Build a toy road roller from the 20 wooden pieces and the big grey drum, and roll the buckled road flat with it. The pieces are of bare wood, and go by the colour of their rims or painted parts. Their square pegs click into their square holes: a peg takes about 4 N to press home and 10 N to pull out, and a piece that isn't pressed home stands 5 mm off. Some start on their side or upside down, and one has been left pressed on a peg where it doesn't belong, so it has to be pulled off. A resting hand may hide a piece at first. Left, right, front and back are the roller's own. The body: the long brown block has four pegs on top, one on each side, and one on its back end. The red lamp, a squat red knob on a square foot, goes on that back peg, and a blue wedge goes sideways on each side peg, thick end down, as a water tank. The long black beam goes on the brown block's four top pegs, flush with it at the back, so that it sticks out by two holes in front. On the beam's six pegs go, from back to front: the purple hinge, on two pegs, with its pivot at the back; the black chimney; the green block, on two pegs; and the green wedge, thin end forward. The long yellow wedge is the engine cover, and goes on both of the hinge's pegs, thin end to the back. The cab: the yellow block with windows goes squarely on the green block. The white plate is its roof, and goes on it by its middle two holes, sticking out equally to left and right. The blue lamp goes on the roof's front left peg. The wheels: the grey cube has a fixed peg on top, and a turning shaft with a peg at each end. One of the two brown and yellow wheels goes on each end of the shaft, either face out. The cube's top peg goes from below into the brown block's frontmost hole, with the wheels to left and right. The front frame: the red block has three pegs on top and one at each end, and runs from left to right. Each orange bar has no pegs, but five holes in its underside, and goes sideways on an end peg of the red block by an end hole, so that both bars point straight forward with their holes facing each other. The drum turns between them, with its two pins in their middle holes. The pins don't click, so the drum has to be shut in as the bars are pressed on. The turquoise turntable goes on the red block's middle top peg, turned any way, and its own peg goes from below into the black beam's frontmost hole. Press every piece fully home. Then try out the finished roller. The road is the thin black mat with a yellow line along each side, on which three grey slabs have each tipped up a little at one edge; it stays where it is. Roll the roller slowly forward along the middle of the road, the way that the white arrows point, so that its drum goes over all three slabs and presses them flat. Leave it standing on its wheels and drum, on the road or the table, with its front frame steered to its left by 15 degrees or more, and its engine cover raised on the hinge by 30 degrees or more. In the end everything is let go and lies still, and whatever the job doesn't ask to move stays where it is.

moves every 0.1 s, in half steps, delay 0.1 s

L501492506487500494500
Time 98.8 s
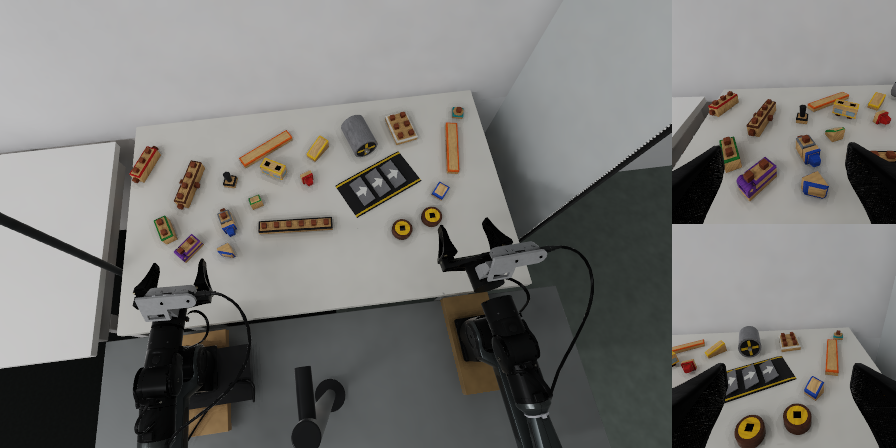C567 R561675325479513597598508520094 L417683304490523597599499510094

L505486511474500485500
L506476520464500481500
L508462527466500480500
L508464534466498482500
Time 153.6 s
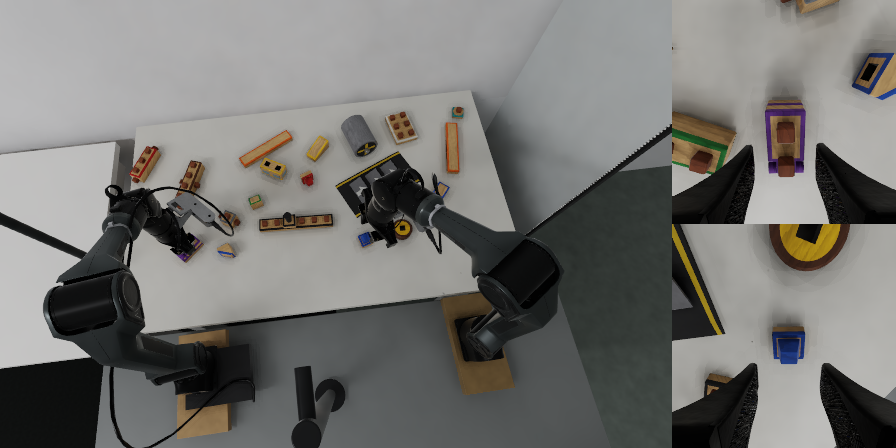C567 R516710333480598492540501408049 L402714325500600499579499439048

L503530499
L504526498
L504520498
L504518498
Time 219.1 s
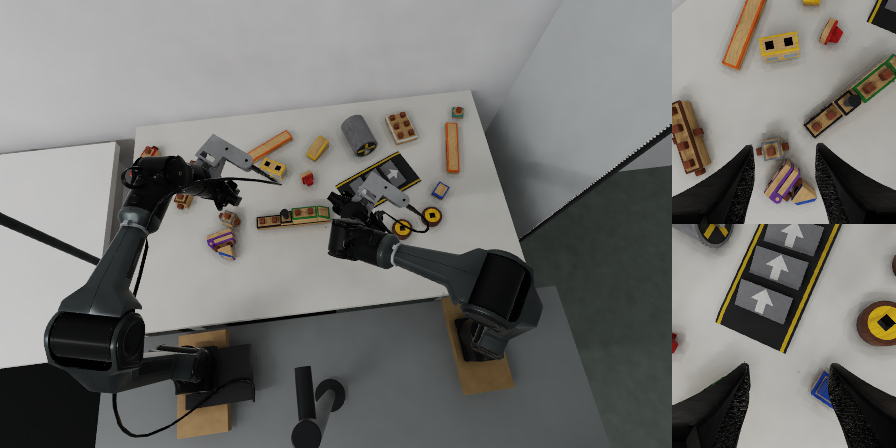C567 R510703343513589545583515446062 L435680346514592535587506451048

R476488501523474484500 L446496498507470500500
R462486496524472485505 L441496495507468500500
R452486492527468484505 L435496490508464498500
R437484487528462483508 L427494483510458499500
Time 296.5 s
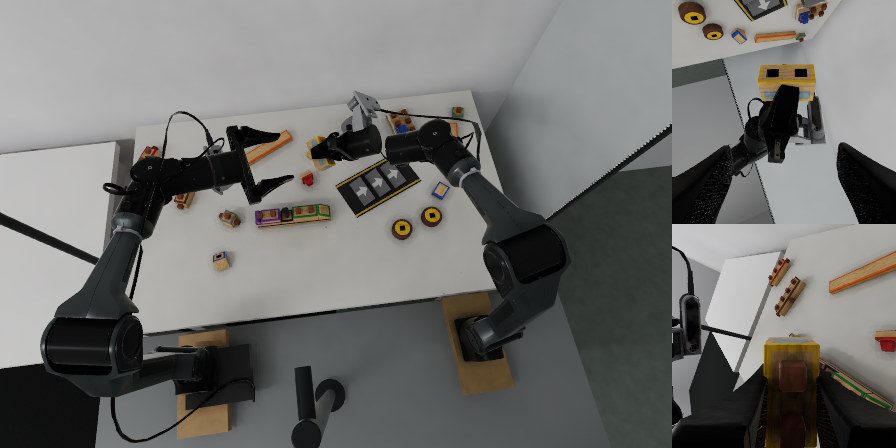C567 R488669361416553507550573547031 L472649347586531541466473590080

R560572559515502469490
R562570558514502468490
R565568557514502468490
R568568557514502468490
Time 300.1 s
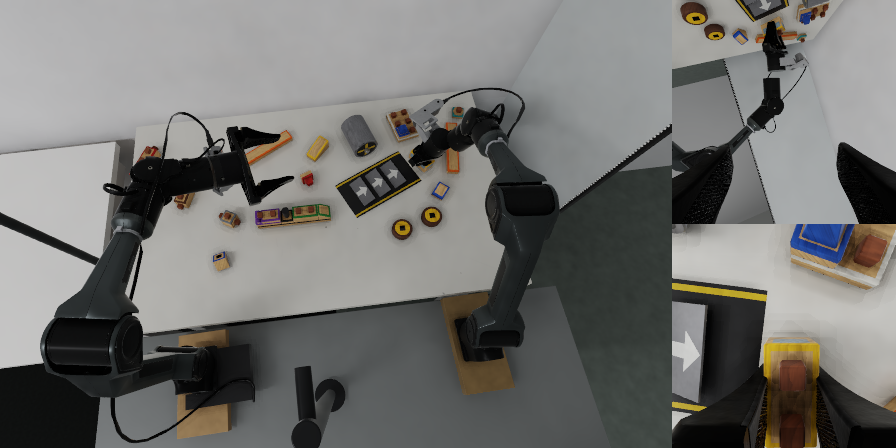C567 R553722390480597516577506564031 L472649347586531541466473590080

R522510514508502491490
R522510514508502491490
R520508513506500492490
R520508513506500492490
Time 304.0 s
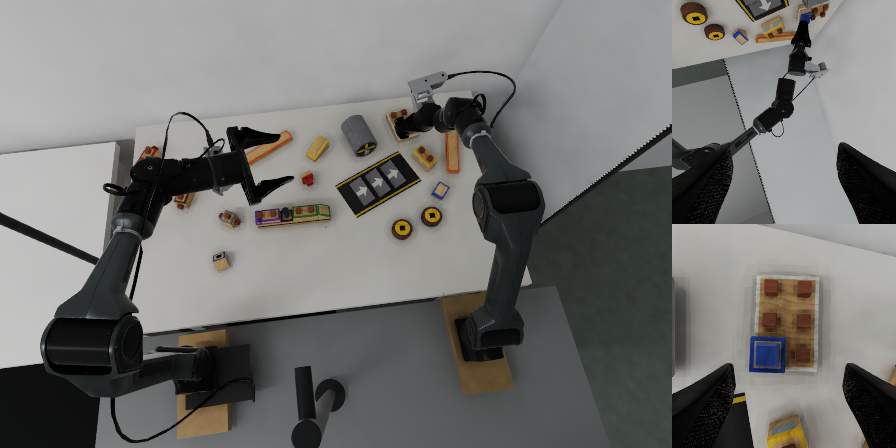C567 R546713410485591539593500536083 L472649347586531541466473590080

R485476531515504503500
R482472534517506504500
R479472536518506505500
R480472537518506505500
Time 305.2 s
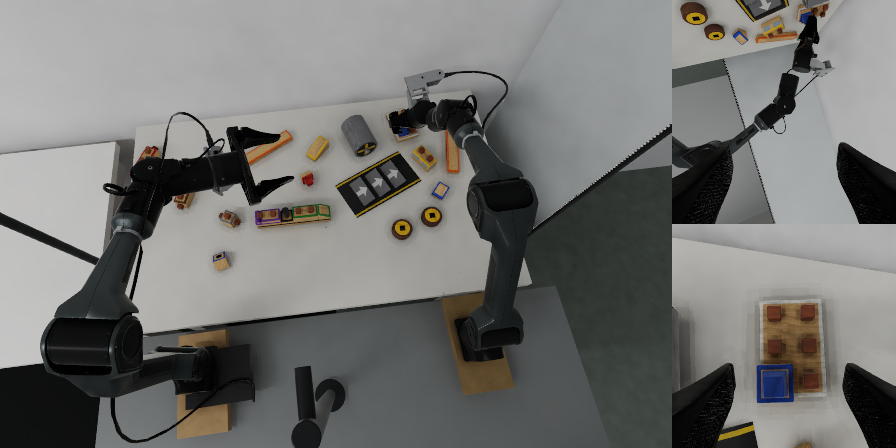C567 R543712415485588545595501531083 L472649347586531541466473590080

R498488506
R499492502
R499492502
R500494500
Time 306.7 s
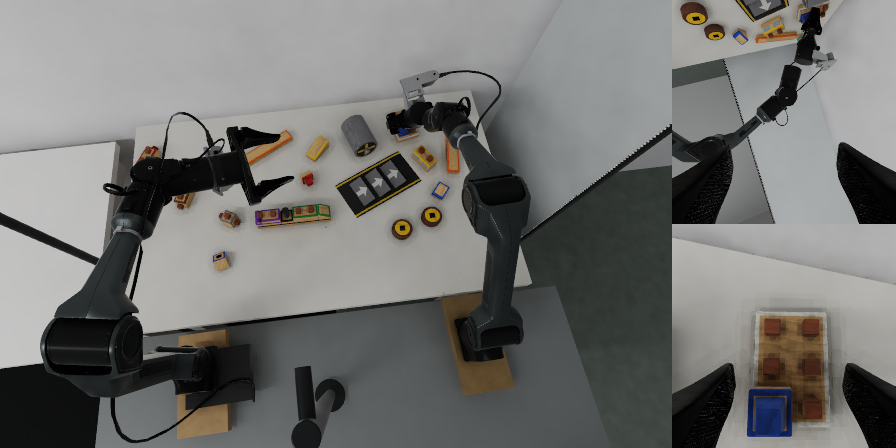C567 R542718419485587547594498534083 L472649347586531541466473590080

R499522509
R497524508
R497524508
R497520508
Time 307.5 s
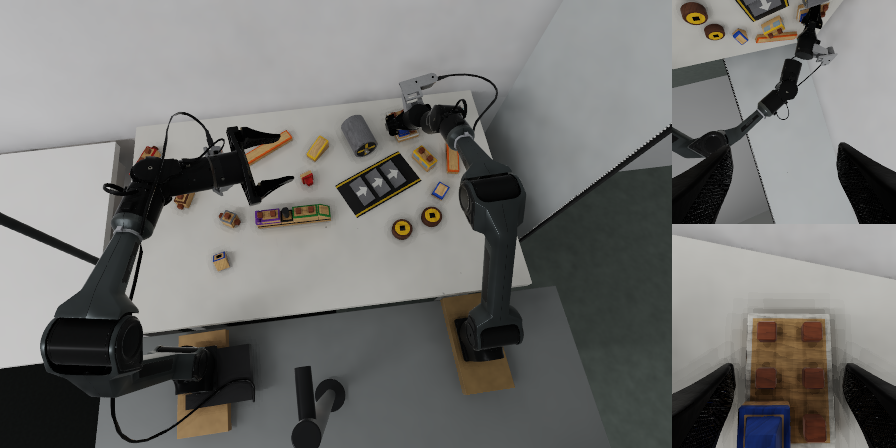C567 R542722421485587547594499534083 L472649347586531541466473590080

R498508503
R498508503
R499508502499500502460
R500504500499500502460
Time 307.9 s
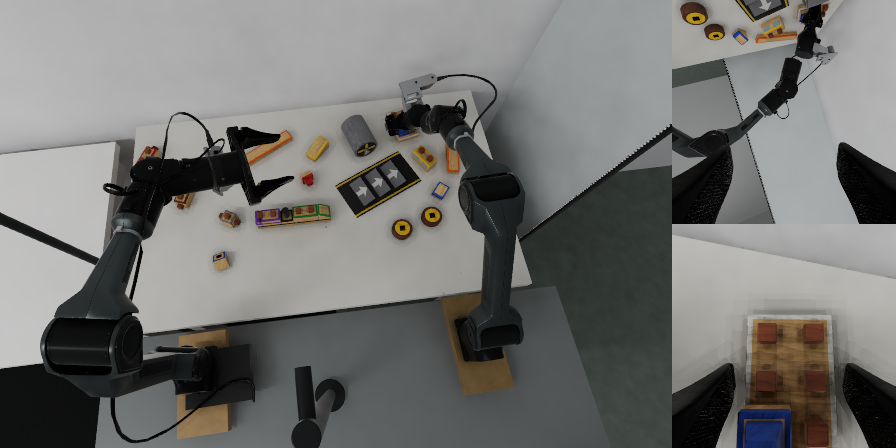C567 R542723421484587547594499534076 L472649347586531541466473590080

R500502500500500500460
R500500500500500500460
R502500501500502500460
R502500501500500500460
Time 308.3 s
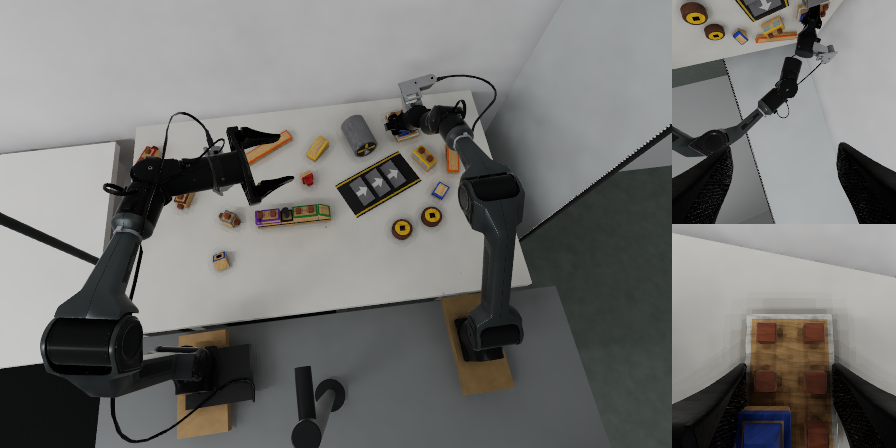C567 R542723421484587546594499534063 L472649347586531541466473590080

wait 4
R499468494499504502490
R496438488496508502490
R488438475489520502490
R480446465483528503490
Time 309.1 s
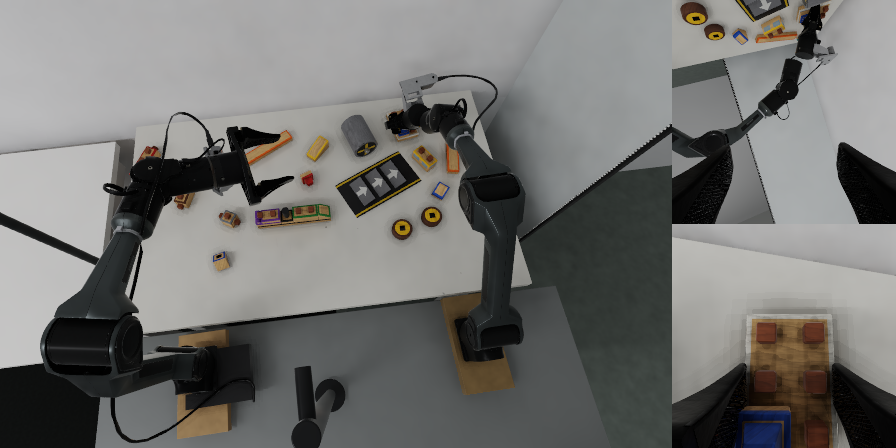C567 R542721420484588545595501531063 L472649347586531541466473590080

R480464458482536502490
R482482455481540500490
R491490456483542496490
R499488458487544494490
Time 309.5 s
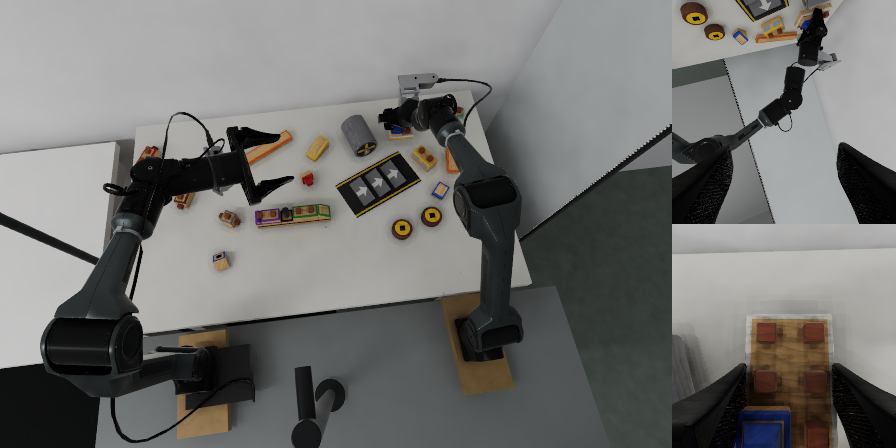C567 R538716415491592539599505511063 L472649347586531541466473590080

R508484462491544492490
R513482463494544491490
R518482466497540491490
R523484469498536489490
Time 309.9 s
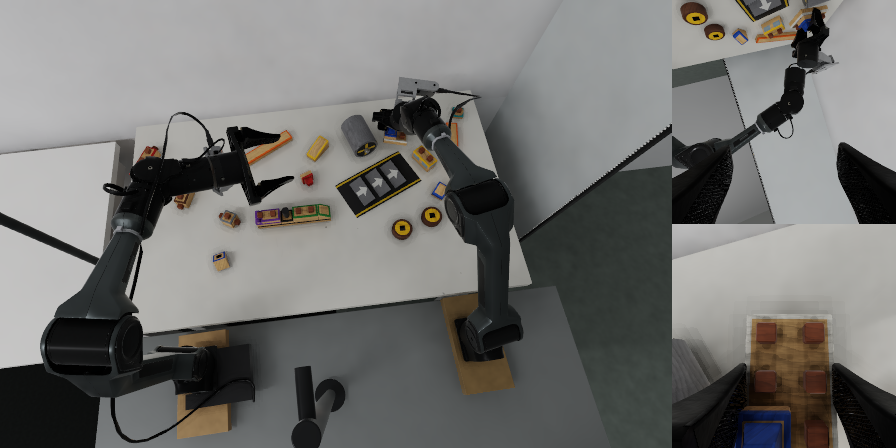C567 R536714410502593536598505483063 L472649347586531541466473590080

R526484472500534486490
R529482471501534484490
R530480472504534483490
R532478473505532484490
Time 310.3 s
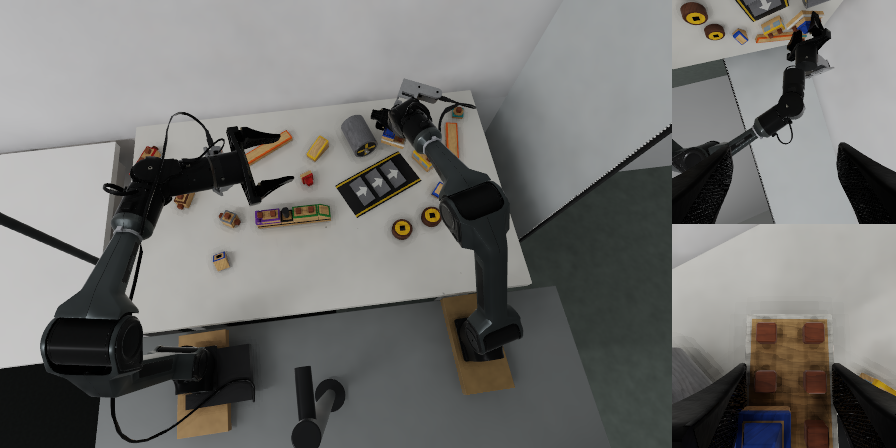C567 R536712407509593536594504466063 L472649347586531541466473590080

R535474475507532483490
R537474477509534482490
R540472476510536481490
R541472477513538480490
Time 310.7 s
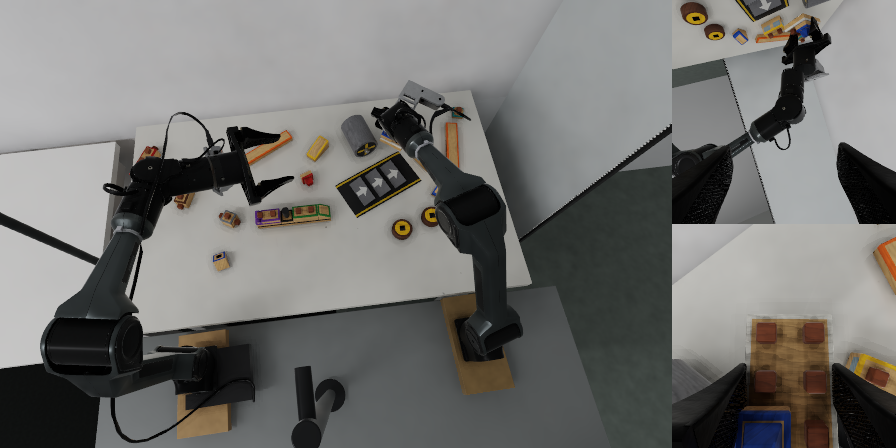C567 R537709404516591537586505450063 L472649347586531541466473590080

R541474477515536481490
R543478478516534479490
R544486481516532479490
R544494484517530478490
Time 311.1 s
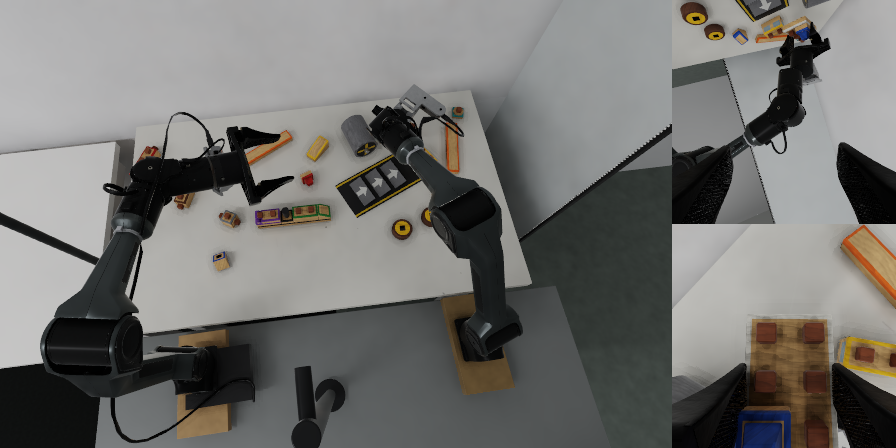C567 R537707402524588541575510435063 L472649347586531541466473590080

R543498485517526478490
R541502489517522478490
R537502491514518478490
R535496497510510478490
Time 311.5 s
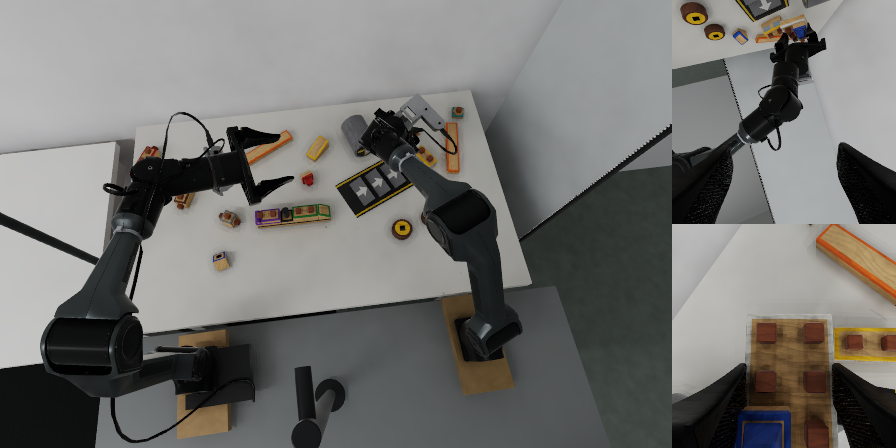C567 R539708400531584544563517424063 L472649347586531541466473590080

R535494497507504476490
R537494498502500475490
R537494498500500474490
R536492500500500474490
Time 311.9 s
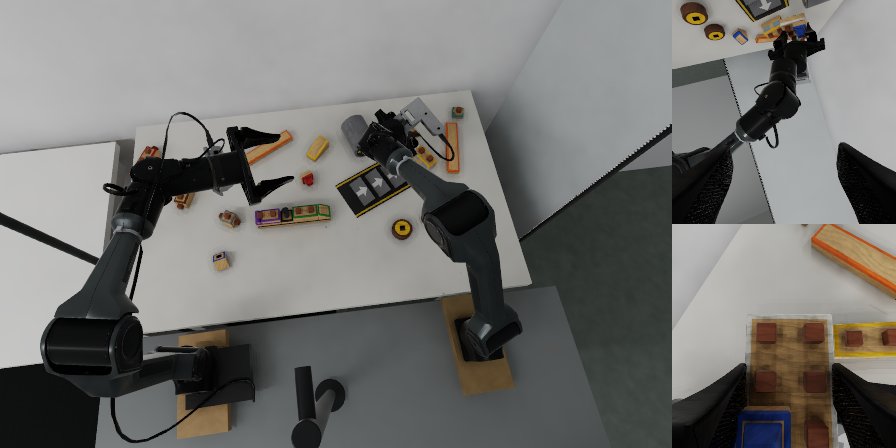C567 R538709400531583546562519424063 L472649347586531541466473590080

R537490498500500474490
R532492499501500477490
R527494499500502481490
R520494499501502488490
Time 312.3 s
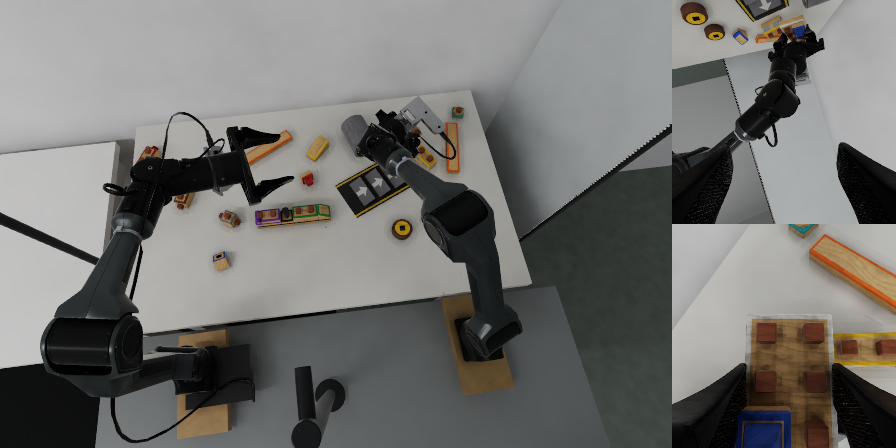C567 R541708400537581546564515424063 L472649347586531541466473590080

R513496499500500493490
R507496500
R503498499
hold
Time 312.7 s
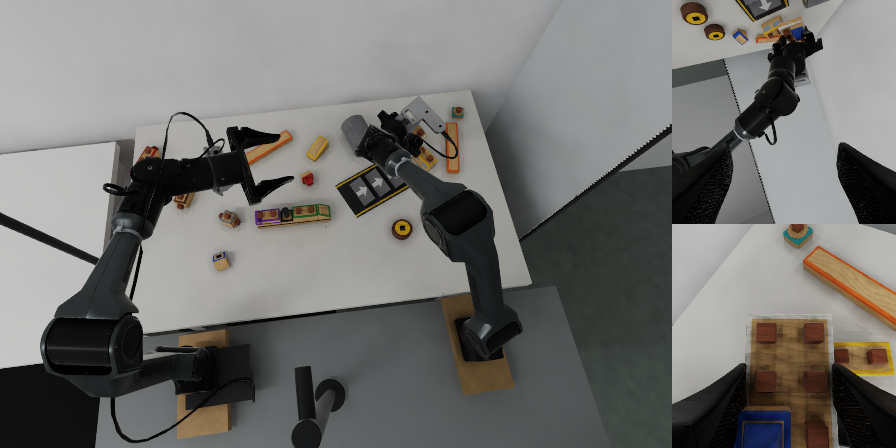C567 R542708400539580546564513424063 L472649347586531541466473590080

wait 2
R522500488
R541502477499502497490
R535498483
R533494486
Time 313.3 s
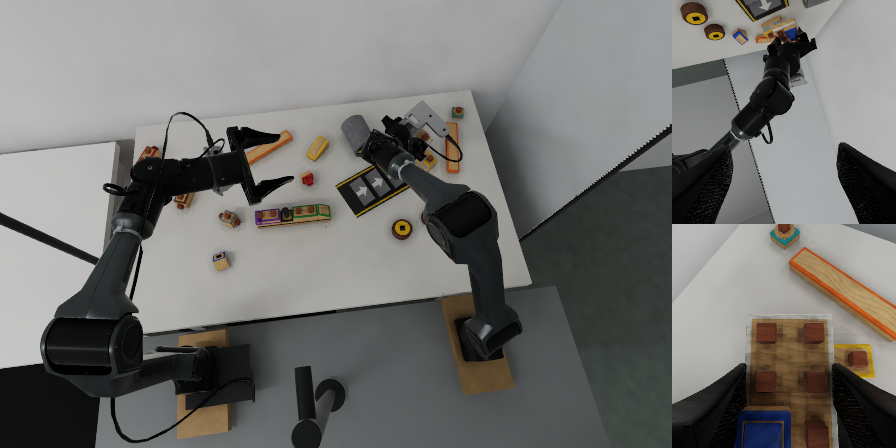C567 R546709397542580544564509424063 L472649347586531541466473590080

R528494487504500505490
R527498484504500505490
R518498490
R514500493
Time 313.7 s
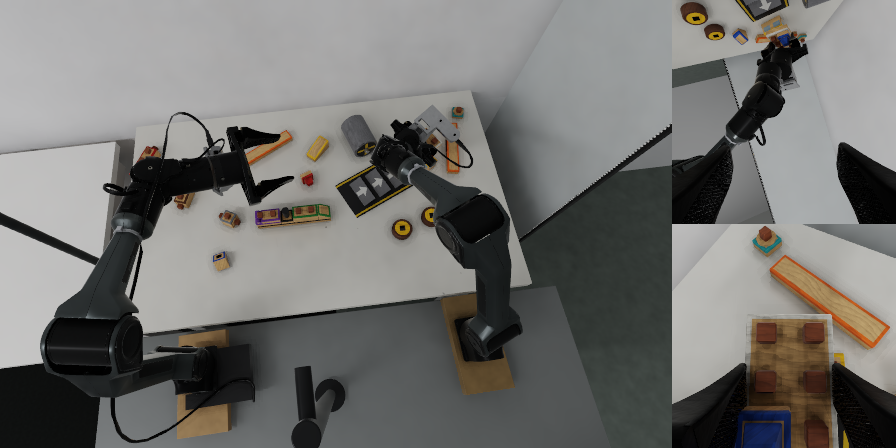C567 R551709393542579544564509424063 L472649347586531541466473590080

R512500493
R514502493
R514502493
R514502493
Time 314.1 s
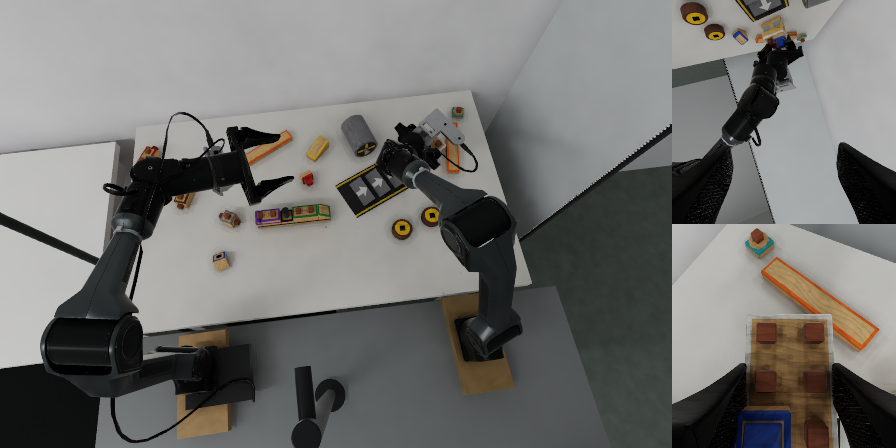C567 R554709391542579545564510424063 L472649347586531541466473590080

R513502492
R512502493
R507502497
R504502501
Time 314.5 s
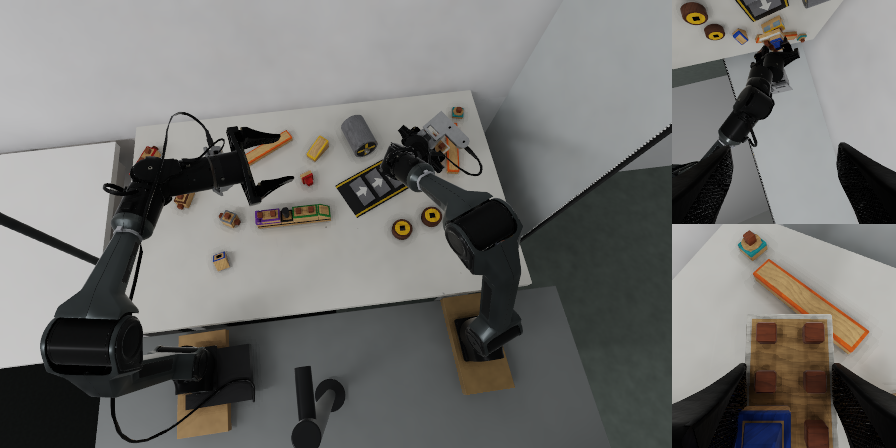C567 R556709390541579545564510424063 L472649347586531541466473590080

hold
hold
hold
hold
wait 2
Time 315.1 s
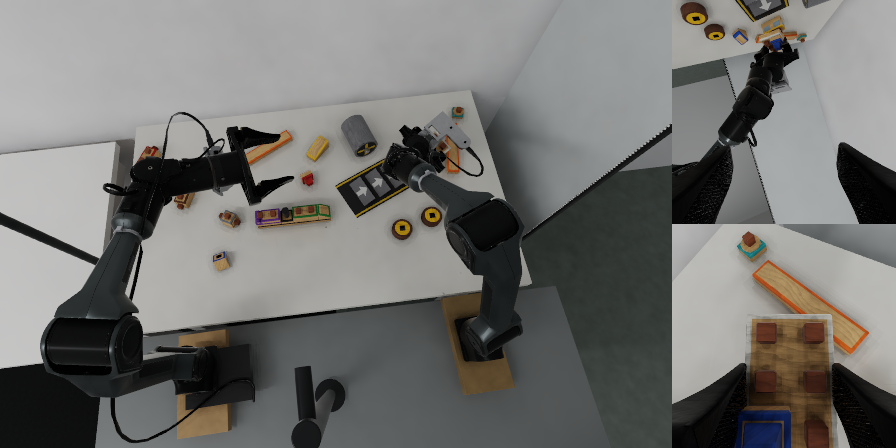C567 R556709390541579546564511424063 L472649347586531541466473590080

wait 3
R498504499
R497508498499500502490
R498512499
R498514499
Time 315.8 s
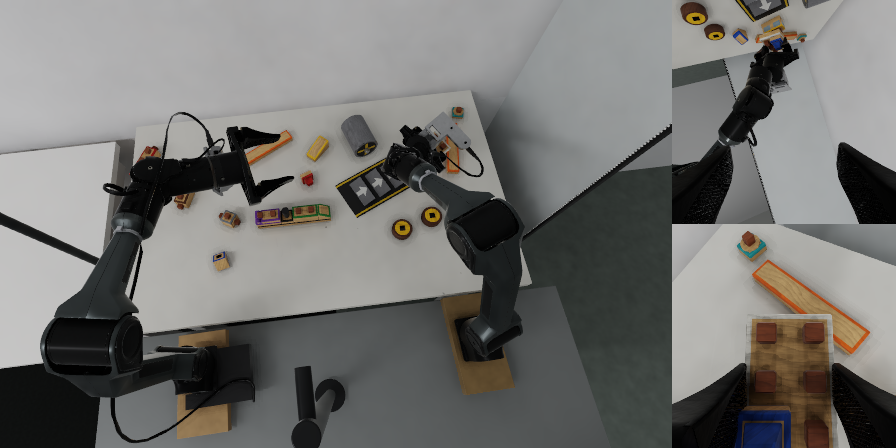C567 R556709390540579546564512424063 L472649347586531541466473590080

R498514499
R500514500
R500514500
R500516500
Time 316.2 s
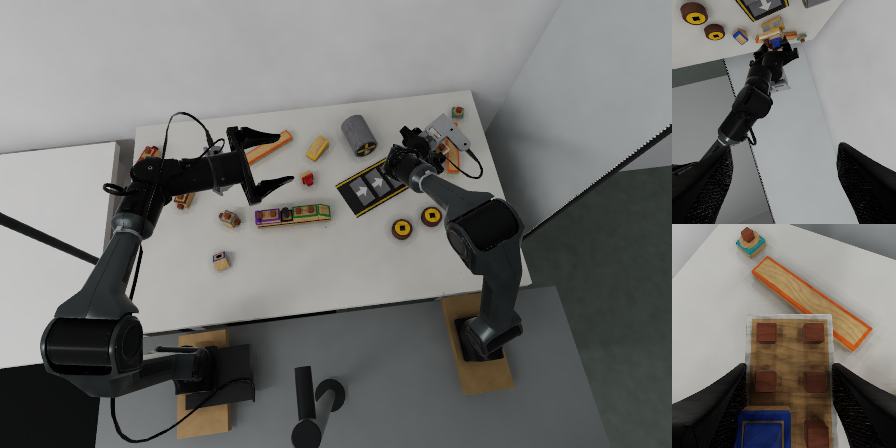C567 R556710390539579546563513424063 L472649347586531541466473590080

R500518500
R500518500
R500516500
R500514500
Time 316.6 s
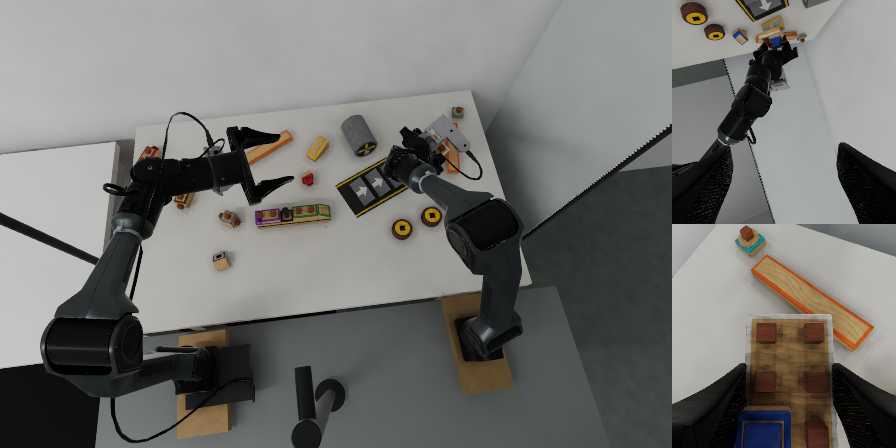C567 R556711390539579546563514423063 L472649347586531541466473590080

R500514500
R500514500
R500510500
R498506499
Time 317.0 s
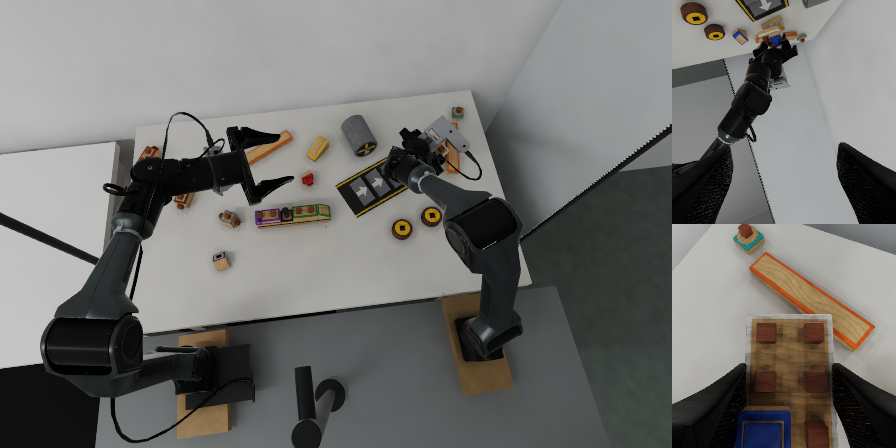C567 R556712390540579546563513424063 L472649347586531541466473590080

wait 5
R498502499
R498500499497502498490
R500500500
R502500504
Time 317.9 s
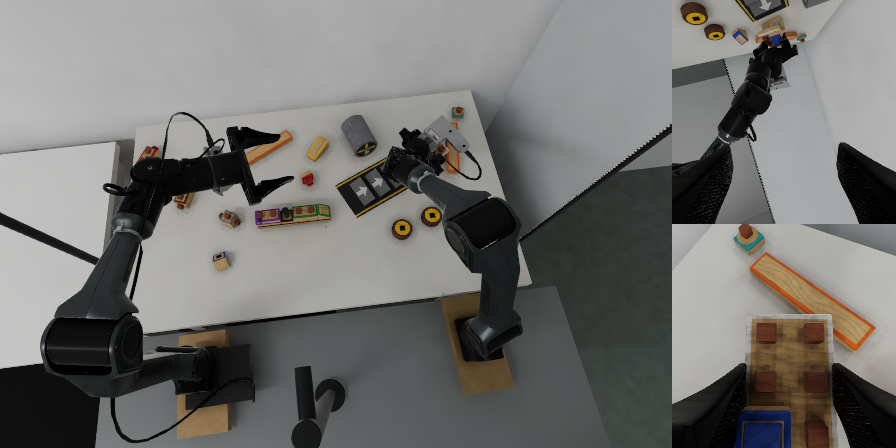C567 R556712390540579546563512423063 L472649347586531541466473590080

R501500506
R502500508
R503500507
R503500507
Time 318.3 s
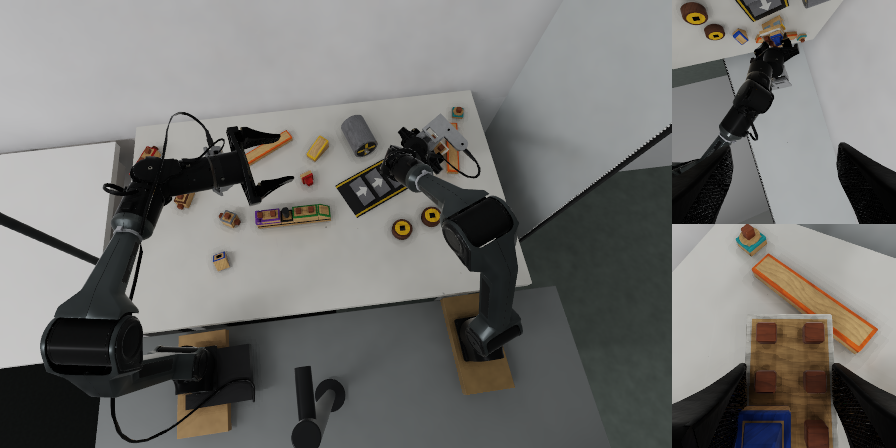C567 R556712391541579546564511424063 L472649347586531541466473590080

R506502506493502500490
R506504506489504498490
R507504504485504497490
R506504502482504498490
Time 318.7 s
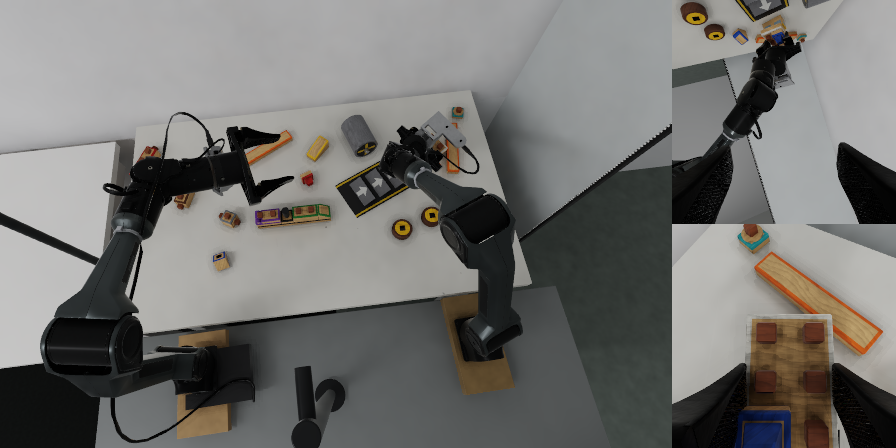C567 R555713392542580543564508424063 L472649347586531541466473590080

R506502502481504500490
R506502499481504504490
R507502497485502509490
R505502496487502513490
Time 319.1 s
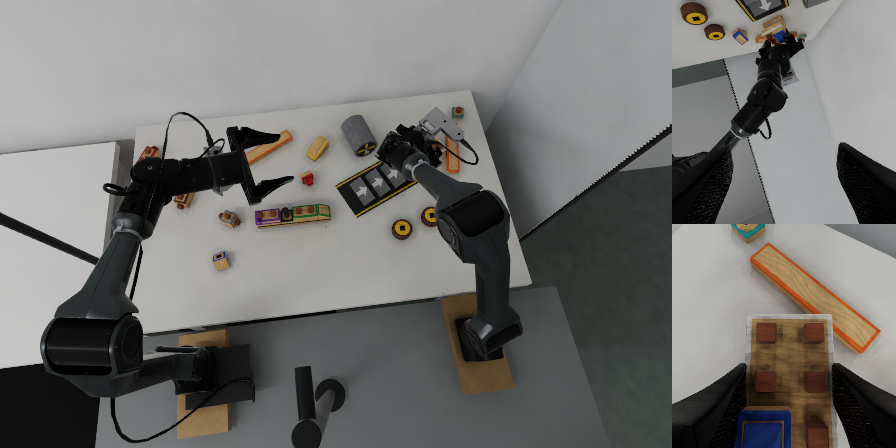C567 R555714393543583535564500423063 L472649347586531541466473590080

R506524487487504508490
R507542478485504505490
R507546476484504502490
R507556471482504502490
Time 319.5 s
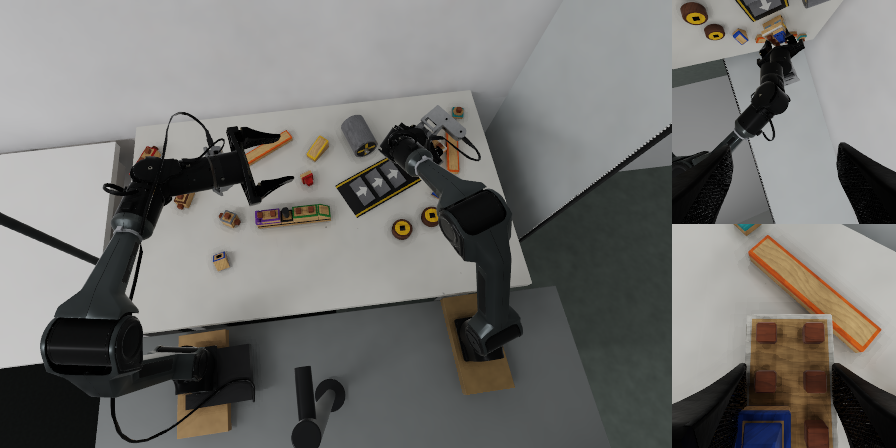C567 R555714393541585532564499423063 L472649347586531541466473590080

R509564468480504501490
R509570465480506501490
R511574462477506502490
R512574460477506502490
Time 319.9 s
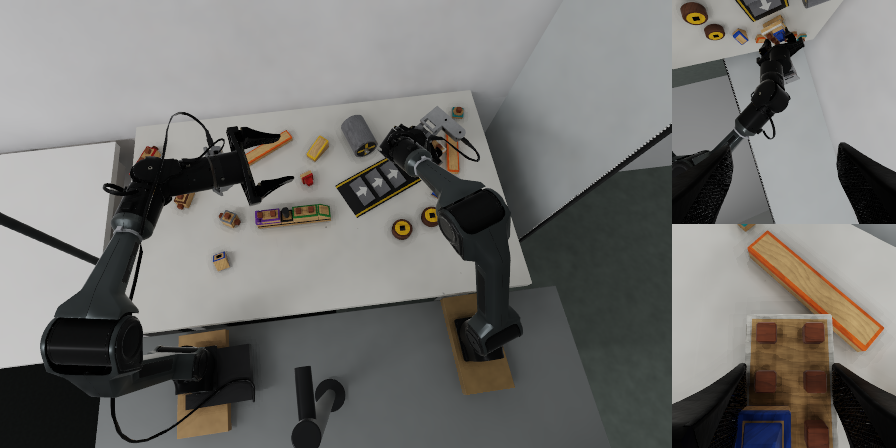C567 R555715393541586532564498423063 L472649347586531541466473590080

R510578459476504501490
R510576459478506505490
R509576461480508508490
R511576462482506502490
R514576461483502496490
R515576459478502493490
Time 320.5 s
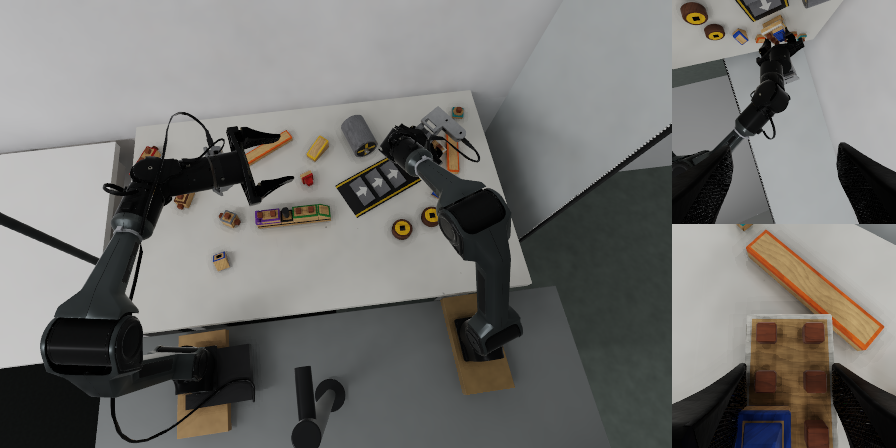C567 R555715392540586532564499423063 L472649347586531541466473590080

R516574458473504490490
R514574457469508496490
R511574457466510501490
R511576457471504507490
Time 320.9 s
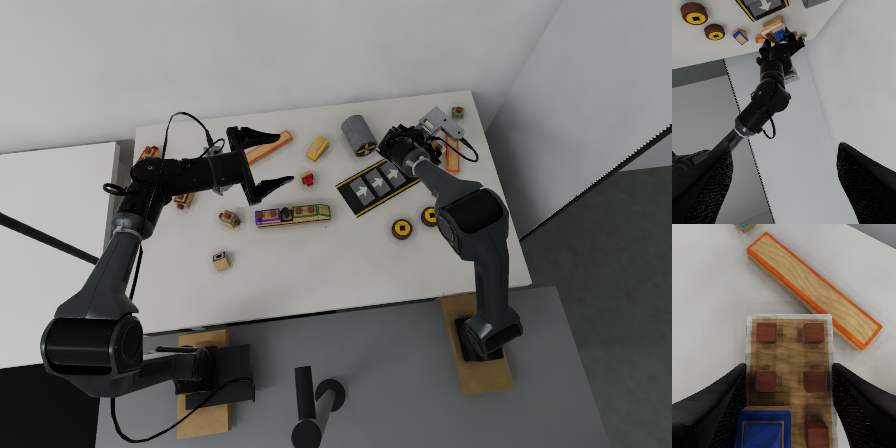C567 R555715392542586530563497422063 L472649347586531541466473590080

R510576459476498511490
R510576459479498503490
R510576459481500497490
R510574459479502496490
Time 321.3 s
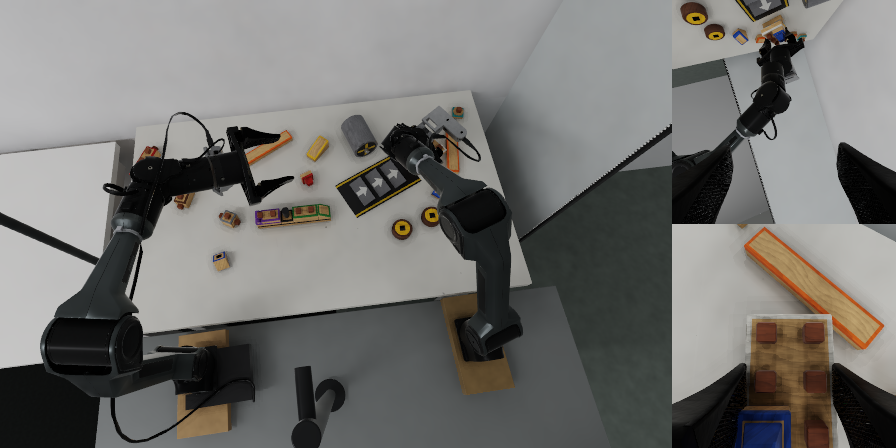C567 R555715392539587530563499422063 L472649347586531541466473590080

R510574459479502496490
R510576459478502497490
R510576459478502497490
R510576459478502497490
R510576459478502497490
R510576459478502497490
R510576459478502497490
R507552471484502499490 L487518508510502514500
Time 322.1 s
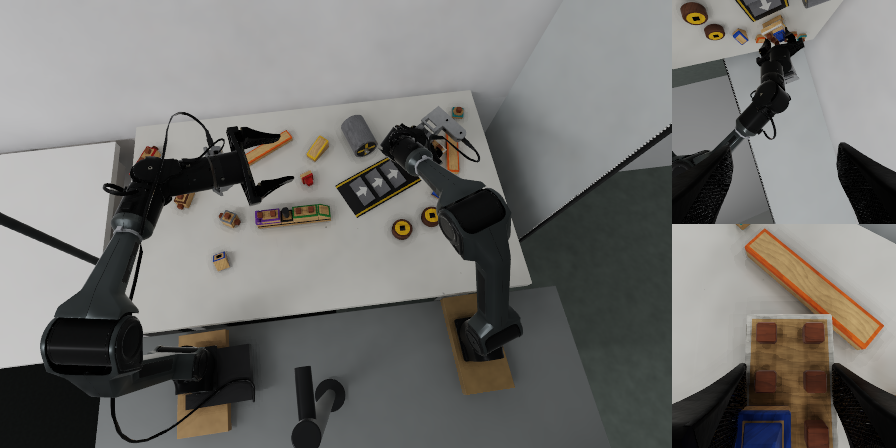C567 R555715392540586531563499422063 L472649347586531541466473590080

R504528483491502499490 L475534520521504526500
R501510496497500501490 L466548526526508536500
R498488506503500502490 L461556534528508540500
R498492503 L457560536527508542500
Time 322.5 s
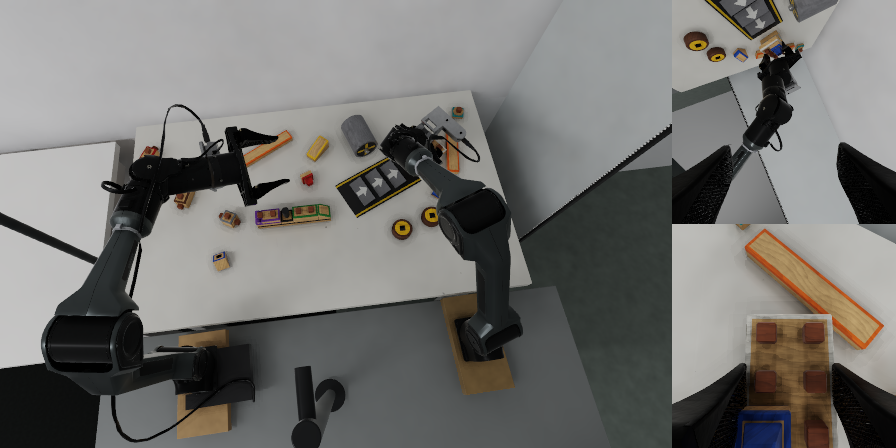C567 R555715392540586531563499422063 L469653348583538541474461588080

R499496502 L455560535527508542500
R499496502500500500519 L451558535527510542500
R499496502500500500519 L449558534527512542500
R491470496502500501516 L446558531525514543500
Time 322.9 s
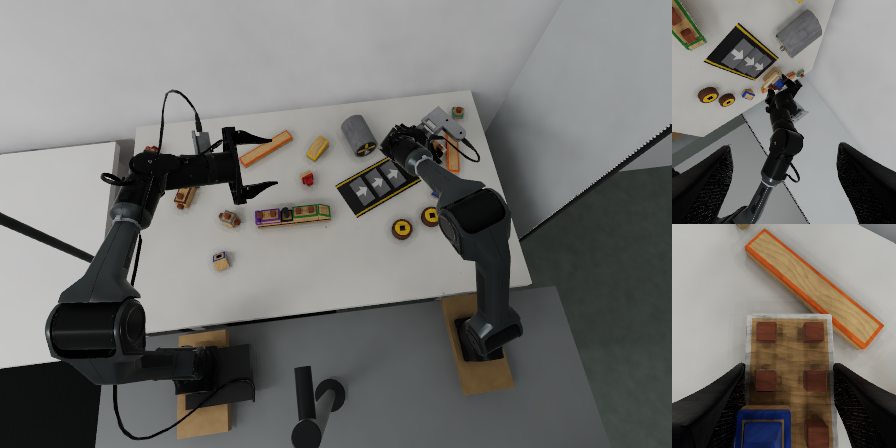C567 R555715392540586531563498422072 L463661352577549542490445583080

R483438493 L445558529525514543500
R478414486 L444556527525516543500
R474402481 L442556526525516545500
R481426485 L439554527525518545496
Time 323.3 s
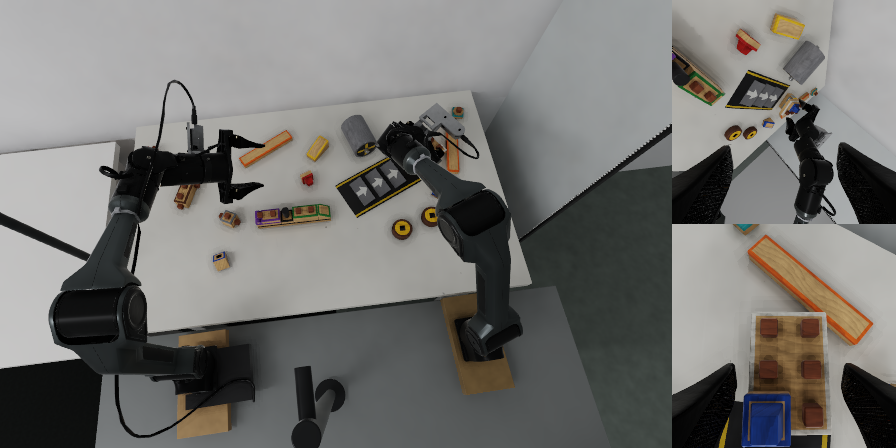C567 R553708391541586531563498422081 L455671356569560540513435575080

R489454491 L437554526524518544500
R498476496 L436552525522520546493
R498482499 L434552524521522545495
R498482499 L431550521520524547494
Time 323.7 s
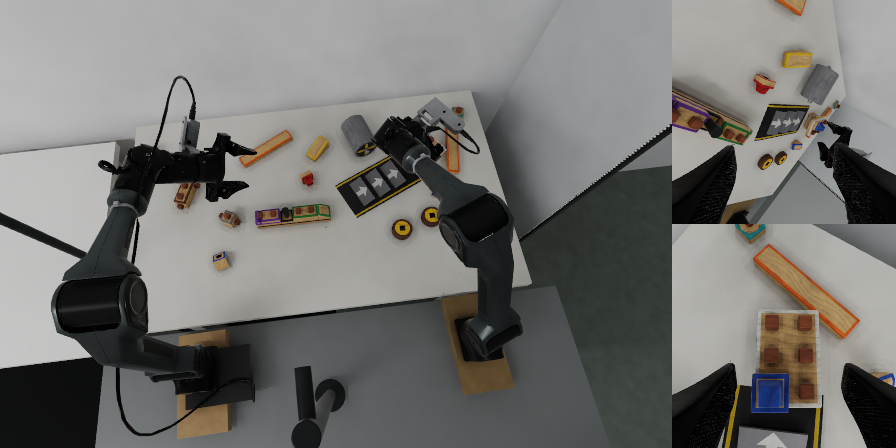C567 R552704390541586530563497423081 L447678358561568540533432566074

R498482499 L429550520520524547495
R497484501 L427548519520524547493
R500488500 L426546518520526547495
R500494500 L424544517518528545494
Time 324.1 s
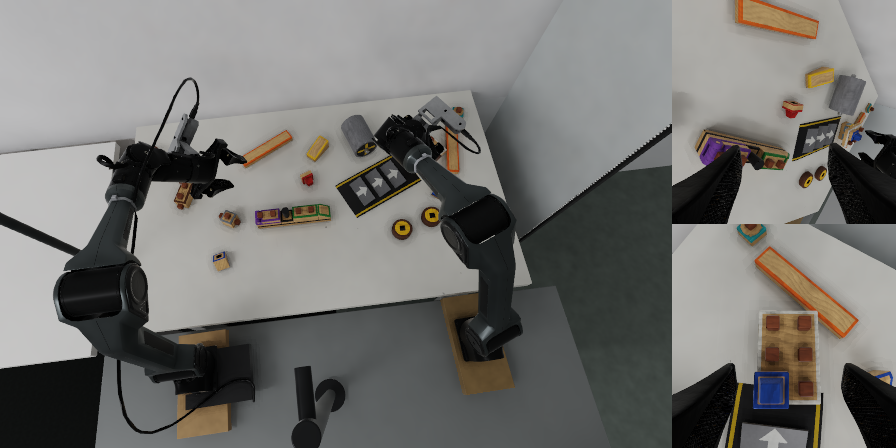C567 R551702390540586531563499422081 L437686359551578537557437553065

L421544518517528547500
L422542516515530546494
L421540515515530546500
L420538512515530546494
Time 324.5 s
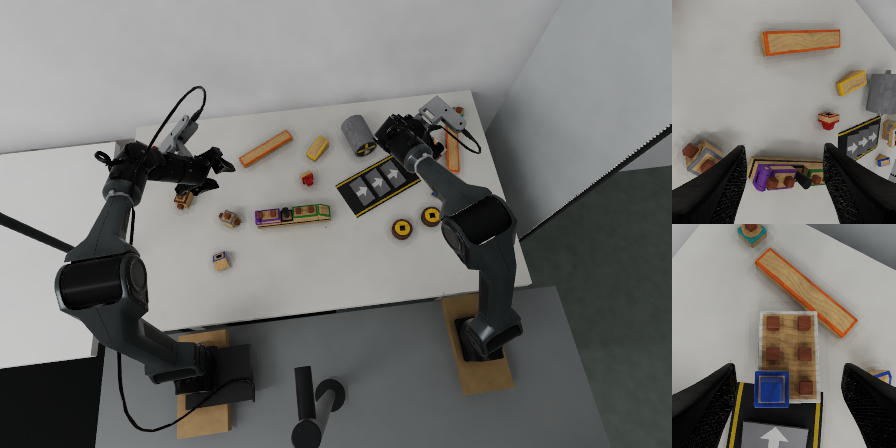C567 R551702389540586531563499422081 L429692360543584534574446540059

L420534512514530545495
L423532511512530544500
L425528513510530543500
L428526510510528540500
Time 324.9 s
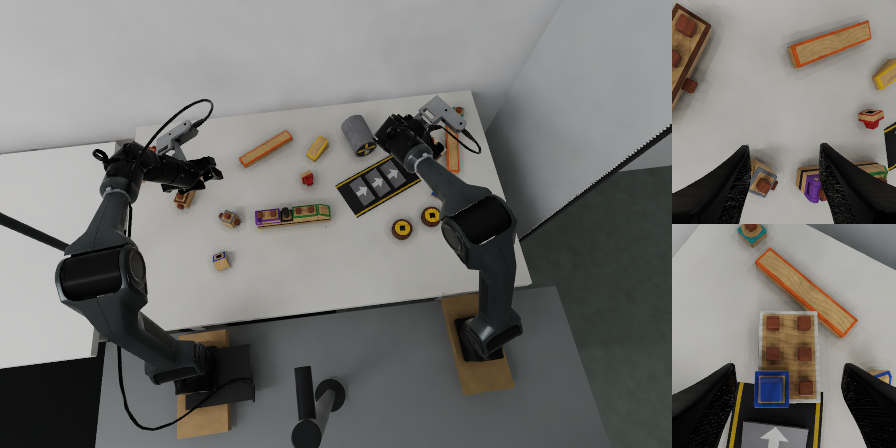C567 R551702389540586531563499422081 L419698360533589531588459524053

L428522510508528539500
L430520509509528537500
L430520509509528537500
L430518509508528539500
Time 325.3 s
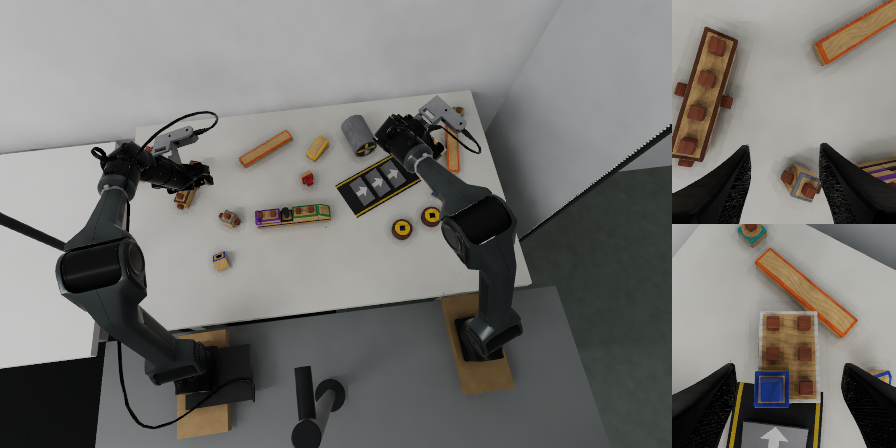C567 R551702389540586531563499422081 L411702360526593528595471510053

L430516509506528538500
L444508509506520530500
L446506510506518528500
L447506508506518528500
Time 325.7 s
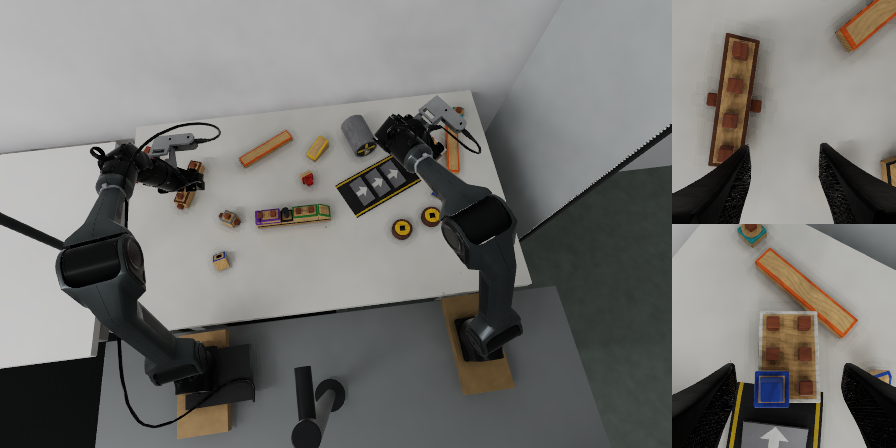C567 R551702389540586531563499422081 L405706360519595526598481498053

L446506510507520529500
L454502508508516524500
L457500510506514523500
L458500509505512522500
